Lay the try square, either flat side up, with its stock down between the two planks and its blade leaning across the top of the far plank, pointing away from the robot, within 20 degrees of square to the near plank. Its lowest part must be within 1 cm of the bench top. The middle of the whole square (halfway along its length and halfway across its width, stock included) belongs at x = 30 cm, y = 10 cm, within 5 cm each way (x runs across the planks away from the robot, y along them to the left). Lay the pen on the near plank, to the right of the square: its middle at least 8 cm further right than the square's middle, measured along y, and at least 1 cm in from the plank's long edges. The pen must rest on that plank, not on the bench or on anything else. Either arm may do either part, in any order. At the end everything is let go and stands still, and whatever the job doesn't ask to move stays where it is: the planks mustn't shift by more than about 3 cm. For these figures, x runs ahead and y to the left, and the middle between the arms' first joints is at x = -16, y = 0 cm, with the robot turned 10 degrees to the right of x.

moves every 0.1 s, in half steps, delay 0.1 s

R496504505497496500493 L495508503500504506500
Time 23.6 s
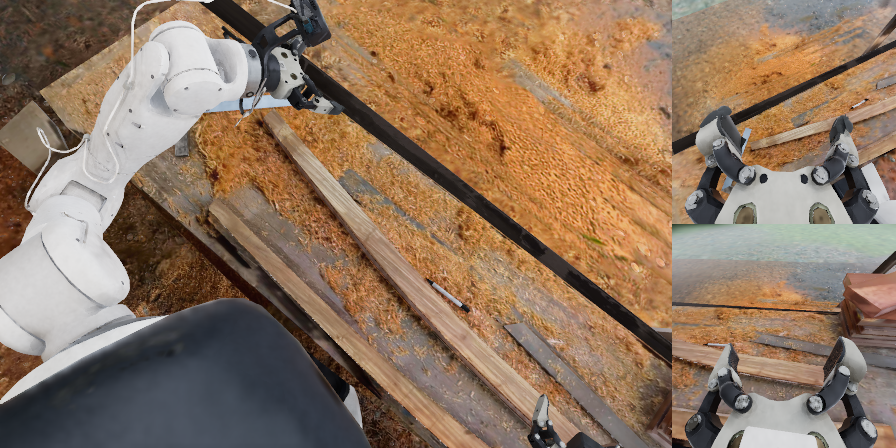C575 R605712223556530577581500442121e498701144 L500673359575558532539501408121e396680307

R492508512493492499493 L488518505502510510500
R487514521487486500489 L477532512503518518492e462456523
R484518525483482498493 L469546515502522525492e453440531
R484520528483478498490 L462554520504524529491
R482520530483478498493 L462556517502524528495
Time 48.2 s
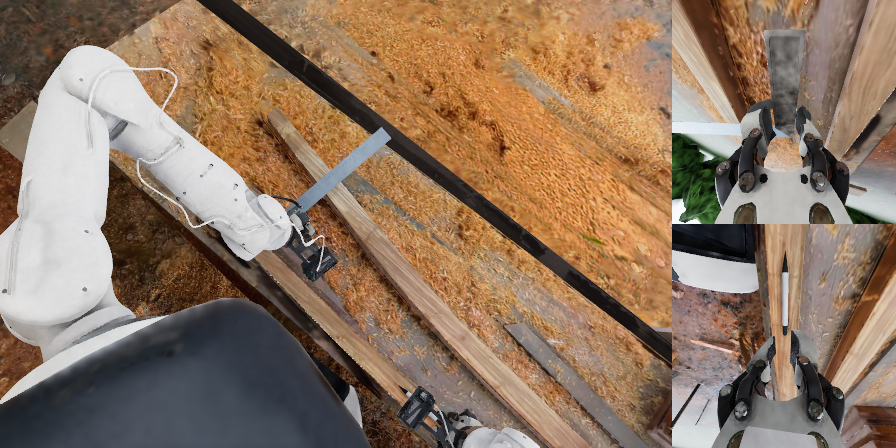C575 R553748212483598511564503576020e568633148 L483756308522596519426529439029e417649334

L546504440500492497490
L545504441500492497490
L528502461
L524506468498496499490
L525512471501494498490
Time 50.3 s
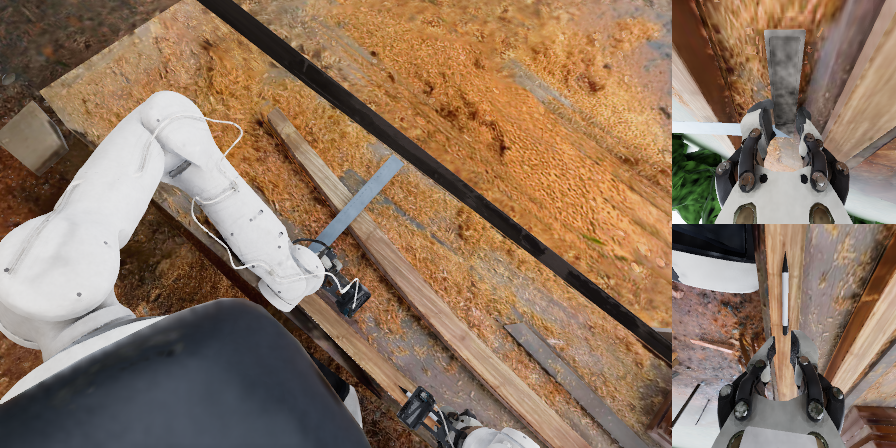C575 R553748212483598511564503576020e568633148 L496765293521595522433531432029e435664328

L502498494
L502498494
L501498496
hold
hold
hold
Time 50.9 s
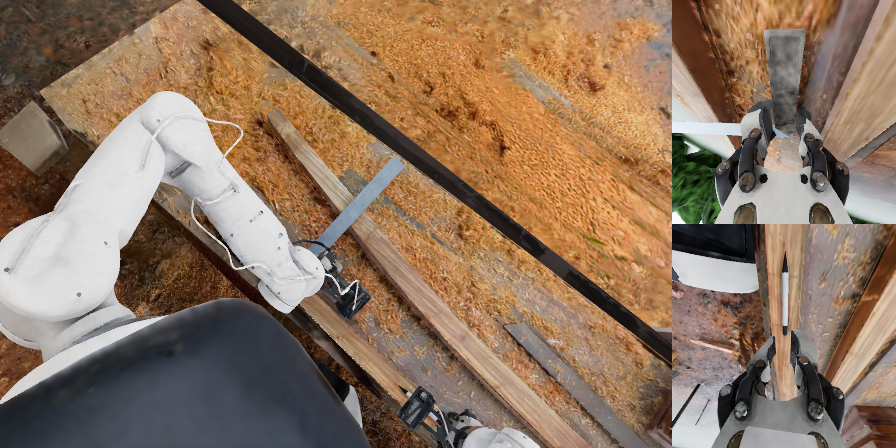C575 R553748212483598511564503576020e568633148 L496765292521595522433531432029e435664327

L500500500500500500514
L500498500500500500513
L500496500500500500511
hold
L497482500
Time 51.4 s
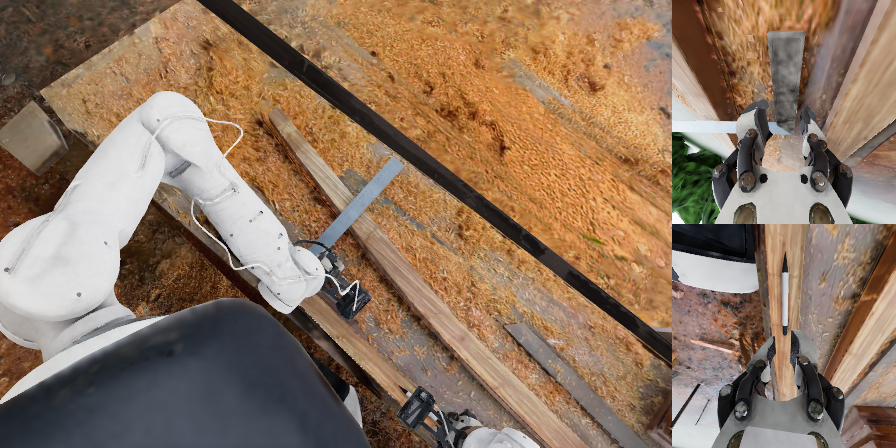C575 R553748212483598511564503576020e568633148 L496764292522595522433531432041e435663328

L494468500
L493442496
L491424492
L495432493
L498452496
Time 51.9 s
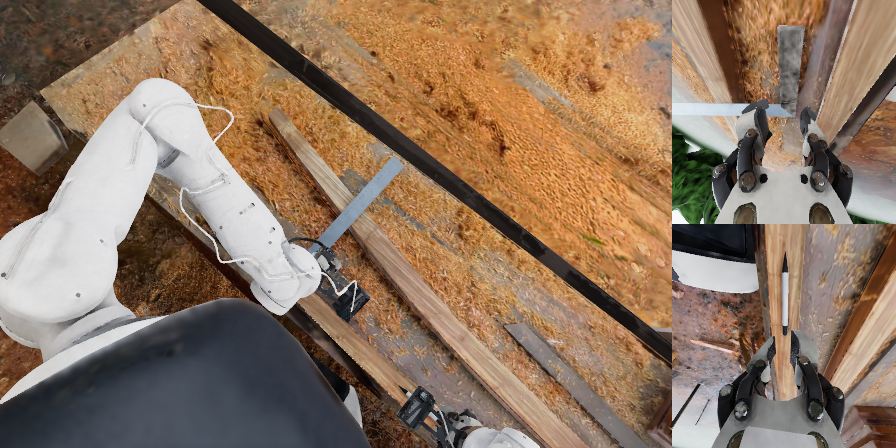C575 R553748212483598511564503576020e568633148 L494750290522595522433531432041e433659330

L496478499
L499492502
L497500503
hold
hold
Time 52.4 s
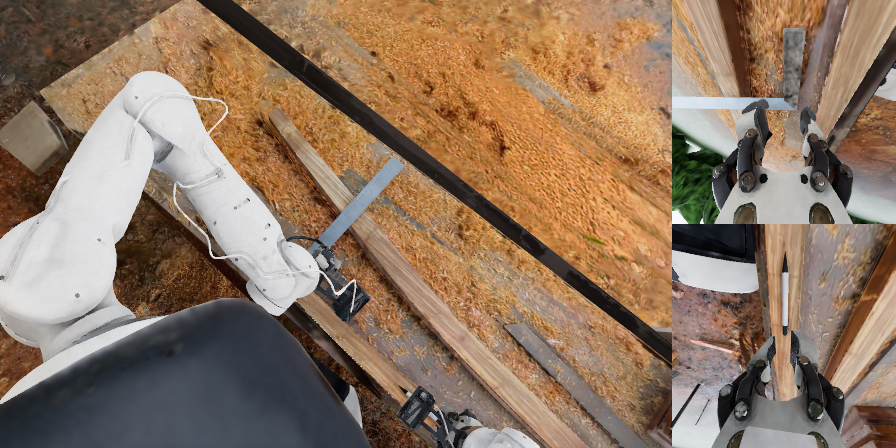C575 R553748212483598511564503576020e568633148 L494747290522595522433531432041e432657331

hold
hold
hold
hold
hold
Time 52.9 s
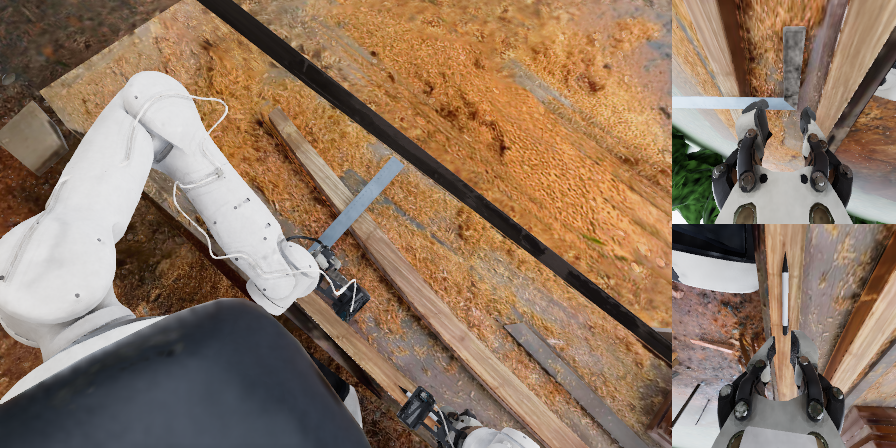C575 R553748212483598511564503576020e568633148 L494747290522595522433531432041e432657331

hold
hold
hold
hold
hold
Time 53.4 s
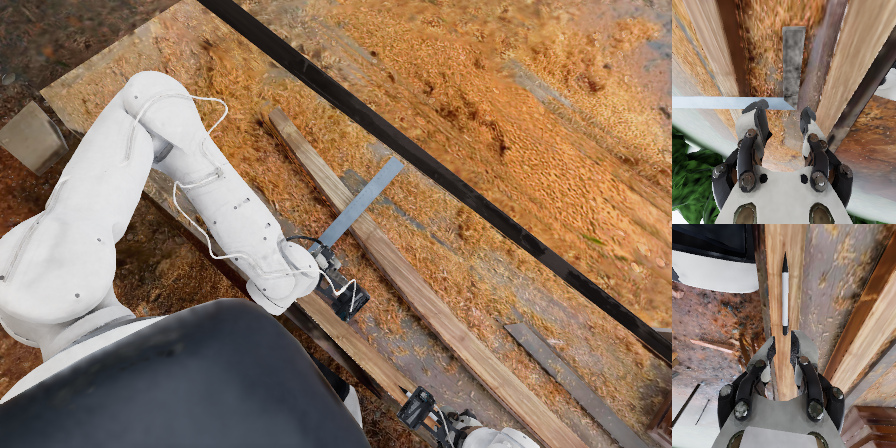C575 R553748212483598511564503576020e568633148 L494747290522595522433531432041e432657331

done
